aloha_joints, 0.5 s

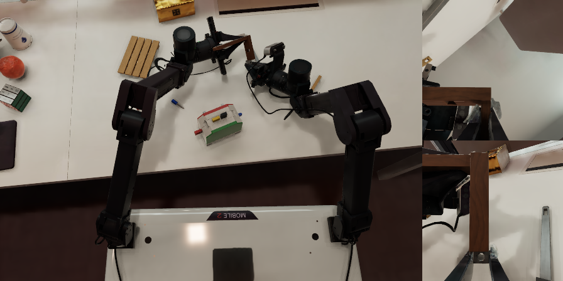R joints 14 128 63 50 -32 17, 510 -80 53, 66 71 -25, 58 -69 -43, 14. L joints -20 144 104 37 49 -136, 557 -45 121, 34 -94 -5, 74 24 62, 10. Camera -36 55 902, 33 0 -95, -3 -100 -1
[-0.357, 2.522, 1.814, 0.647, 0.862, -2.368, 0.11, 0.253, 2.237, 1.096, 0.871, -0.554, 0.295, 0.16]

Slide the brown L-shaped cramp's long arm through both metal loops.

[-0.350, 2.507, 1.787, 0.659, 0.869, -2.368, 0.28, 0.251, 2.234, 1.094, 0.872, -0.553, 0.294, 0.00]
